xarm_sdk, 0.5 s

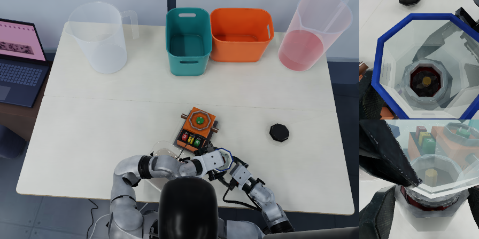R 231 -122 87, 63 73 -27, 78 -61 18, 64. L 228 -110 139, 39 -75 -53, -92 -36 -16, 69. Camera -16 21 990, 41 1 -91, 5 -100 1
right.set_servo_cartesian([230.9, -121.7, 86.8, 146.5, -71.1, 84.0])
right.set_gripper_position(660)
left.set_servo_cartesian([228.4, -109.5, 139.2, -163.2, -56.1, -82.7])
left.set_gripper_position(713)

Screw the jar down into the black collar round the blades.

right.set_servo_cartesian([230.8, -121.8, 86.6, 147.0, -71.2, 83.4])
right.set_gripper_position(499)
left.set_servo_cartesian([228.3, -110.1, 131.3, -162.9, -56.0, -83.1])
left.set_gripper_position(543)
